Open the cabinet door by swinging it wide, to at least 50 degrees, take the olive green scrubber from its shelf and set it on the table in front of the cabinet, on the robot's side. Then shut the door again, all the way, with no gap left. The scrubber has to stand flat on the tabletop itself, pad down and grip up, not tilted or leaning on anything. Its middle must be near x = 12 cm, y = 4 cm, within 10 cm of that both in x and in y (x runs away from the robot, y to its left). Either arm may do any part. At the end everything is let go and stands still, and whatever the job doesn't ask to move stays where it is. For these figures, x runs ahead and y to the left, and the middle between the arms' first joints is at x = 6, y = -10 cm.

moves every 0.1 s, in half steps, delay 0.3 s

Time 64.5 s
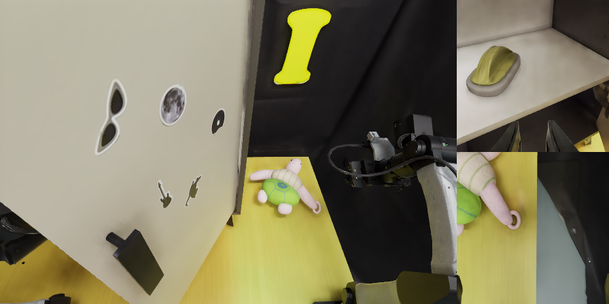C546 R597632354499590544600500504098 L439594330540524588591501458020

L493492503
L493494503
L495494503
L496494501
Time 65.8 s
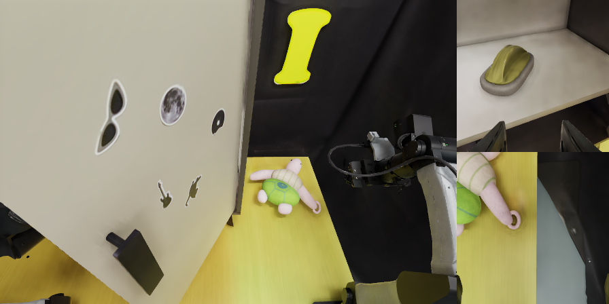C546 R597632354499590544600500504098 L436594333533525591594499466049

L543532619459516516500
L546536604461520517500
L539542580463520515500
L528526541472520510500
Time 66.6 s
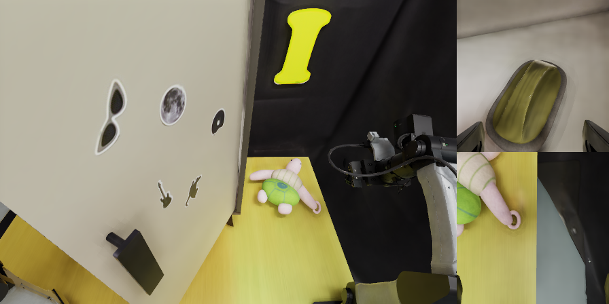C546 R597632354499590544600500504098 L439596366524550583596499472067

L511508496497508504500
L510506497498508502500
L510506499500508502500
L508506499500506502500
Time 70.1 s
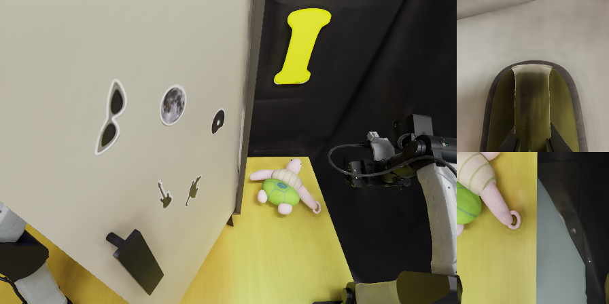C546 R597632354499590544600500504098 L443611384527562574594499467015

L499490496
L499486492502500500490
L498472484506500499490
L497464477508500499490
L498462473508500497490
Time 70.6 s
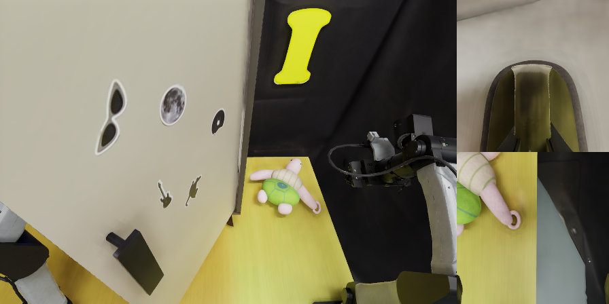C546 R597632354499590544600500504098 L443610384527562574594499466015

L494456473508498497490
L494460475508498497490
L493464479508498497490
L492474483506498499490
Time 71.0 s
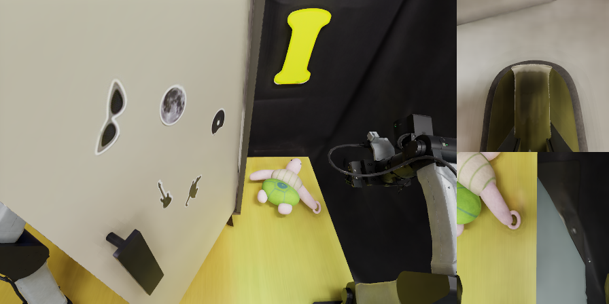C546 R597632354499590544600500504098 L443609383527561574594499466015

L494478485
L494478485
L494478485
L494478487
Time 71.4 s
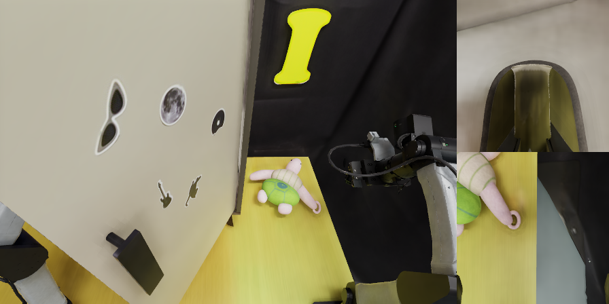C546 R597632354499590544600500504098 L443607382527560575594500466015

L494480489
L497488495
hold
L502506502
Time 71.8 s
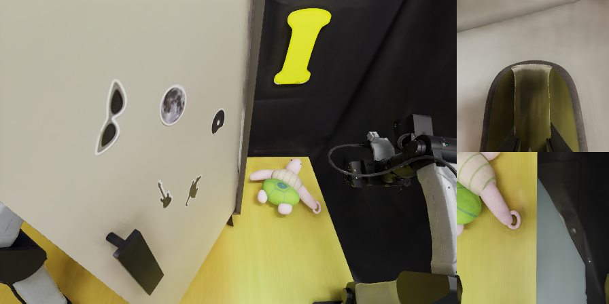C546 R597632354499590544600500504098 L443606381527559576594500466015

L503508505
L504508503
L504508503
L503508505
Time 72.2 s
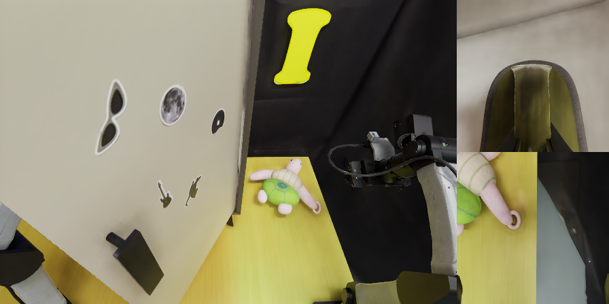C546 R597632354499590544600500504098 L442603380527557577594500467015

L501508504
L501508504
L501508504
L501508504
L503508494
L503506482
L503506454
L499494425
R491500495502496502460 L494476386505500495490
R479500491504492503460 L490462363509500491490
R451498477509482507460 L486466344509498491490
R425496463514472512460 L485480338505496495490
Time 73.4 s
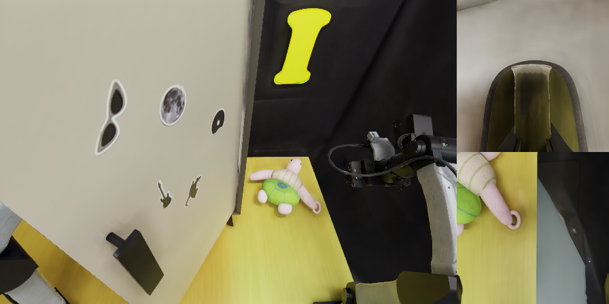C546 R597632354499590544600500504090 L444609373527562574593502464015

R390490448521460519460 L480518346500496498490
R370486439525452524469 L474554359498496502490
R354488436528446528484 L466604388495498505490
R350488436528446530500 L464626414497500504490
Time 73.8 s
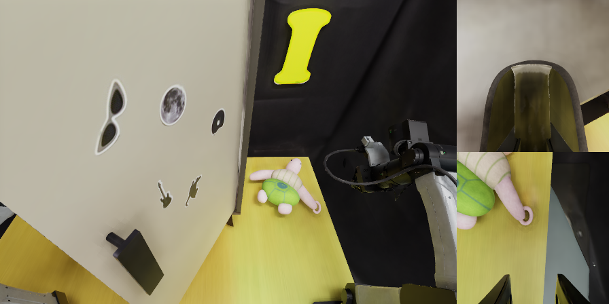C546 R590632350492588546599502512024 L446603346535557574591499458015

R349488438528448532500 L467636435498502500490
R349484440527450534500 L478630442501506494490
R351482444527454536500 L492626444501508490490
R352480448527458536500 L498626445502508488490
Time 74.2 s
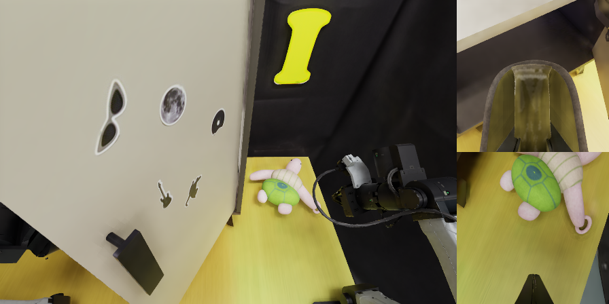C546 R567632337468580550590509543000 L443622324537563569587503451015

R355476453527462536500 L504630448502502488490
R355470457529464537500 L507632451504498488490
R352468458531464539500 L509632455504492488490
R349464456530464541500 L508632457504488486490
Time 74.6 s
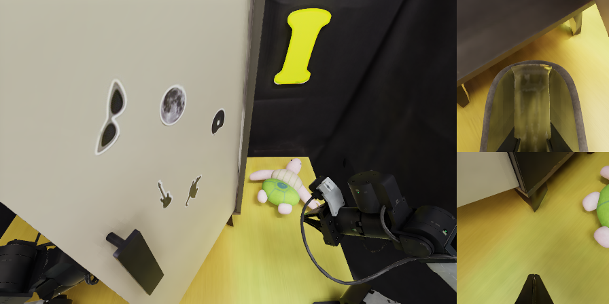C546 R543632322439568542567515573000 L440647313541565564582503443015

R345462455530462543500 L509622463504486484490
R341460453530460543500 L511612467505484482490
R353456454528460543500 L509588477505484482490
R364450452528460543500 L511568483503484480490
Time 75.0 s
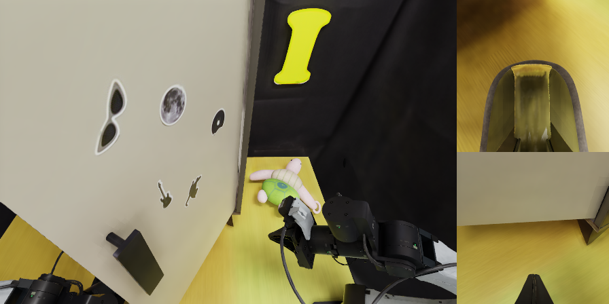C546 R521633310422555529542513590000 L441672302544566561579504439015

R387450457524464540500 L509546495503486480490
R405448456523466538500 L506536503503488482490
R432456466518474529500 L501528508504490488490
R451464475515480524500 L499522508505492493490
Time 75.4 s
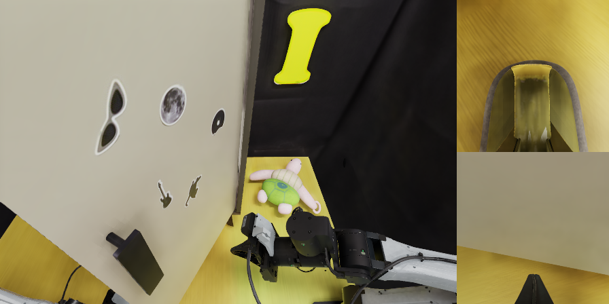C546 R499634303411543516521507597000 L442690296542566562581504441015

R472470484510488518500 L499512508507494495490
R483474489506492515500 L493508507504496499490
R489480490504494511500 L489508508504498501540
R491486493505496509500 L487508508504498503540
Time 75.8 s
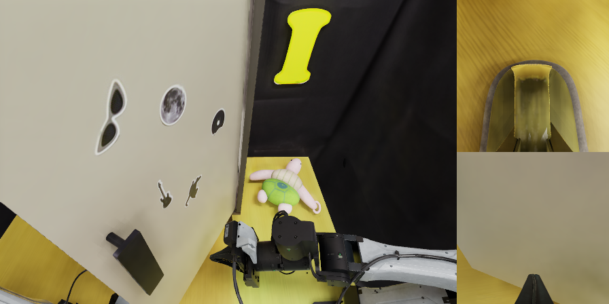C546 R489631299406533508509502600000 L443694296544563564583499444015

R491488493503496507500 L485508508503498505533
R493490495503496507500 L485506508503498505500
R495494495501496504500 L487504508503498505500
R496496497 L489502506503498505500
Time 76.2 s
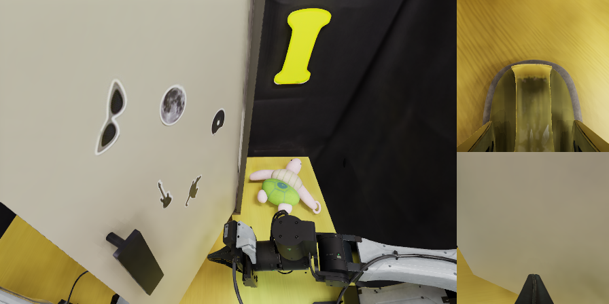C546 R488630298405531507508501600000 L444694296545562564583497444053

L491500505
L495498503
L497498504
hold
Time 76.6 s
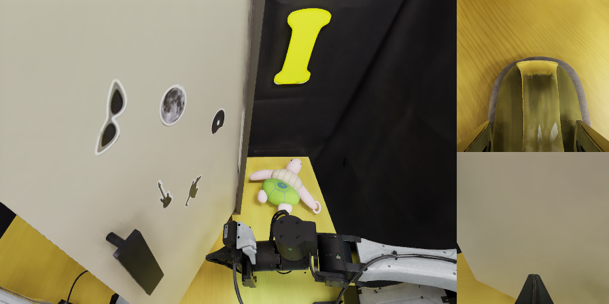C546 R487628297404528506506500600000 L443695296544563564583498445056

hold
hold
hold
L498486498
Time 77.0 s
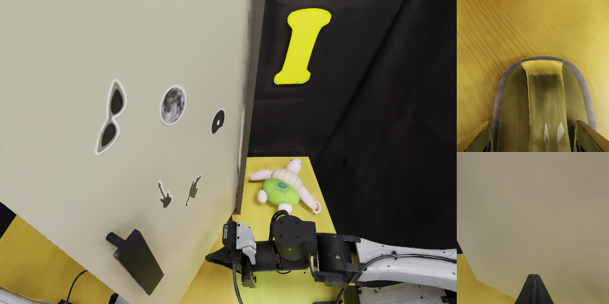C546 R487628297404528505505500600000 L442695296543562565584500445056

L497474495
L491438493
L490408488
R491502505 L453392515493490503500
R480502509 L410398550490480511500
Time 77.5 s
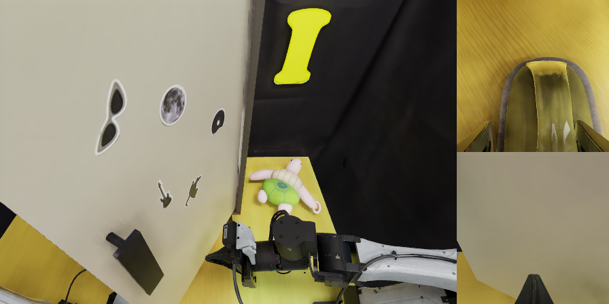C546 R487628297404528505505500600000 L441693296543562566584500445056

R461500519 L374418577485472520500
R447488529 L361438583480472527500
R442470534503508508500 L375458565479482531500
R443456532504514513500 L398468546477494531500
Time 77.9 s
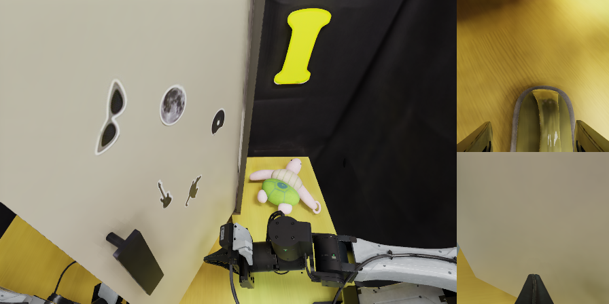C546 R486631297405531504505501600000 L436675300543561566587490452056

R436454537504526513500 L427472528478506525500
R426456552504540513500 L448468523477512519500
R411456572504554513500 L464464523480518511500
R406458591504564515500 L472460528481520505500
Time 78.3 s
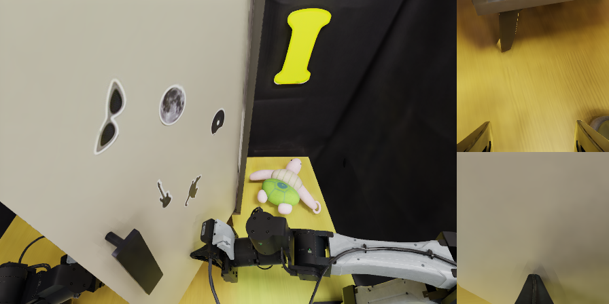C546 R477634301406534507507501600000 L414665315521569569597494477056

R411458610504572515500 L479460531483520504500
R419460624504574515500 L485458536486522502500
R437460630502574514500 L500464530490526499500
R451464630502572512500 L509468524497526495500
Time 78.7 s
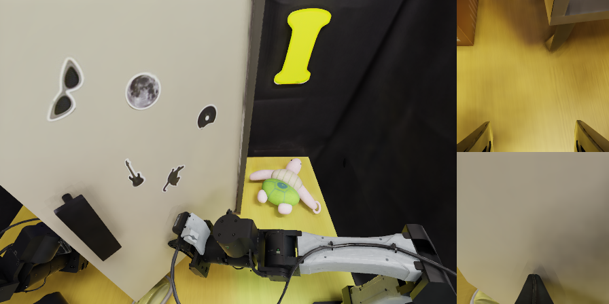C546 R463634309410534526527498596000 L399660321506577564600500490056

R470470625501568508500 L520476513501526494500
R484478625501566506500 L525480510503522492500
R497486615499560504500 L525480510505518493500
R507490606500554502500 L521482511505514493500
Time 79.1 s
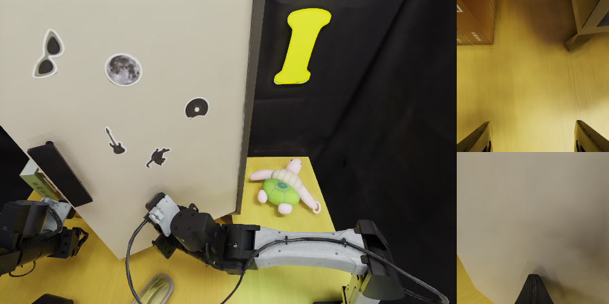C546 R449631324420530552554498584000 L394657325504582557599502490056

R513492591500546502500 L519480511507512493500
R517492579500538500500 L519480511507510493500
R518494567500530500500 L517482511507508495500
R518496559500524500500 L511488510505504495500
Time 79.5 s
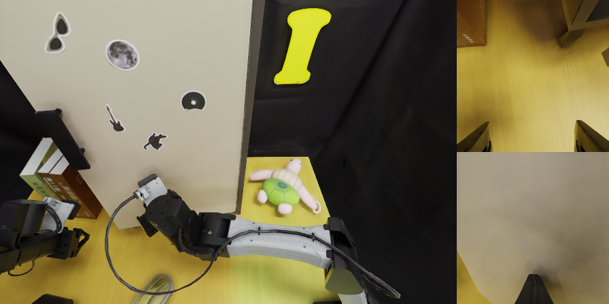C546 R444630339434528570573498569000 L395657324507582556599502485056

R517498547500520500500 L507492509
R515498539500516500500 L503494507
R513498536500514500500 L501496504
R515498535502514502500 L499498504
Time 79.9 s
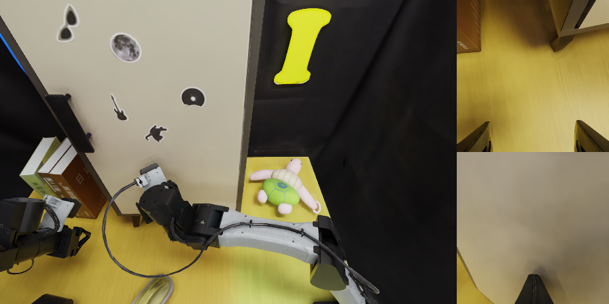C546 R444629346442528576579498561000 L397655325511581557598500481056

R515498535502514502500
R515498535502514502500
R516498527502514502500
R516498516502514502500
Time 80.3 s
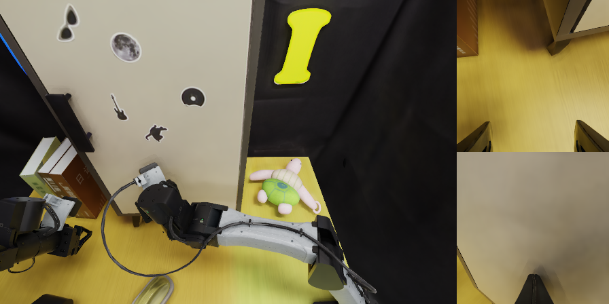C546 R444629347442529576579498561000 L398655326512580558598499481056

R516498490502514502500
R517498464502514502500
R516498446502512502500
R514492433502508502500
R511474437501504506500
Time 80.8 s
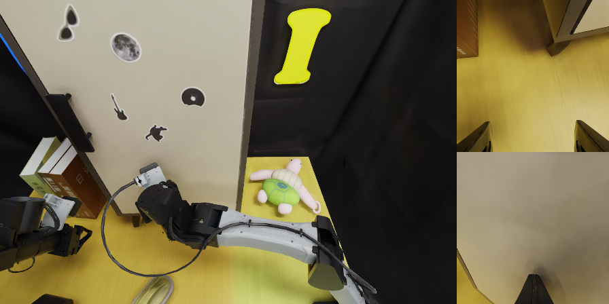C546 R444630347444529578581498559000 L398654326512580558598499481056

R515464454501504508500
R520460477501506508500
R522462487501506506500
R522462491501504506500
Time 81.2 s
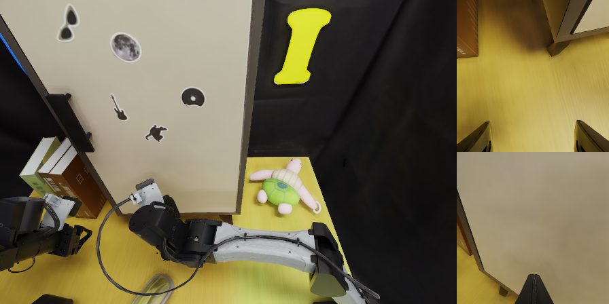C546 R444634338446530579582495557000 L398654326512580558598499481056

R522462491501504506500
R520462491501502506500
R520462491499502506500
R517464492499502506500
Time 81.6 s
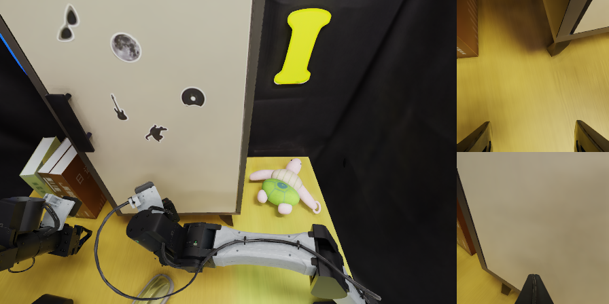C546 R444634337447529580583496556000 L398654326512580558598499481056

R509476493
R501492494
R497502495
R494504497
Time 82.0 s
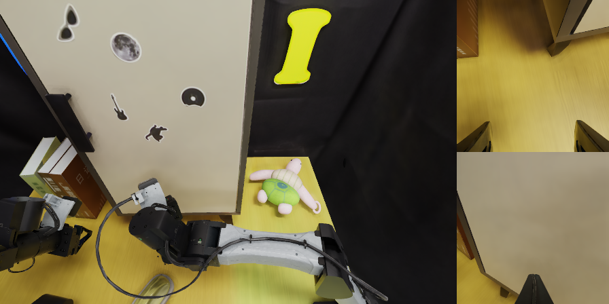C546 R446630337448528581584498555000 L398654326512580558598499481056

R496502499
R496500499
R496500499
R496502499
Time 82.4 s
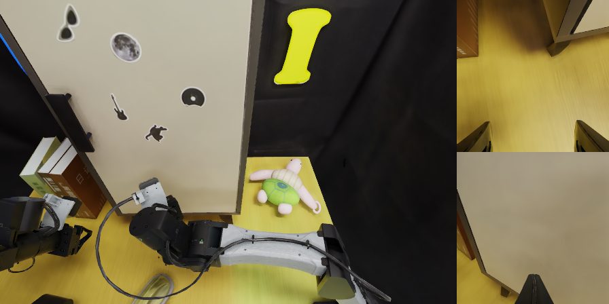C546 R447629336448528581584498555000 L398654326512580558598499481056

R496504499
R496506499
R496506499
R496506499
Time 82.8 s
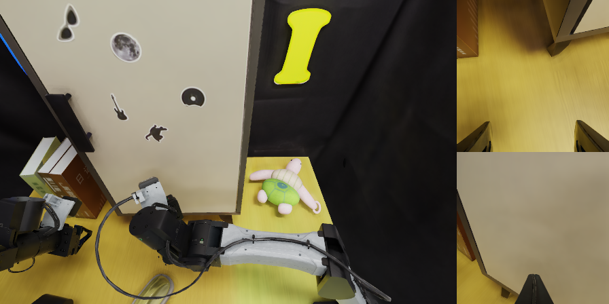C546 R447628336448528581584498555000 L398654326512580558598499481056

R496506499
R496506501
R496506501
R496504501
R496506501
R496508499
R498510500
R498510500
R498506500
R498506500
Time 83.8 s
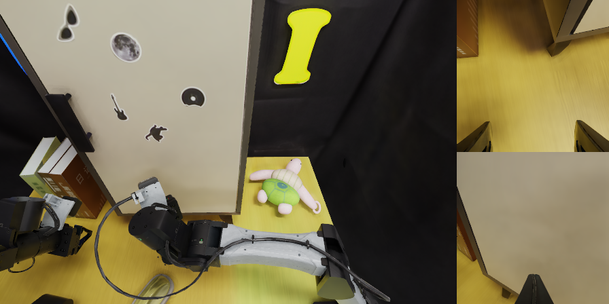C546 R447628336448528581584498555000 L398654326512580558598499481056

done
